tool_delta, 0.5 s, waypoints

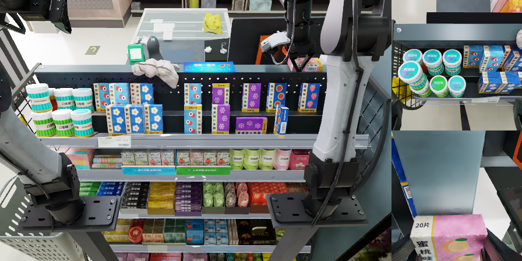R 306 389 684, 25 97 7, -2 -6 100, 52. L -331 226 547, -1 87 50, 100 1 1, 98. Camera 551, 0 70 71, 100 0 0

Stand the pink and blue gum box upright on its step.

R488492462476509538493 L500500500
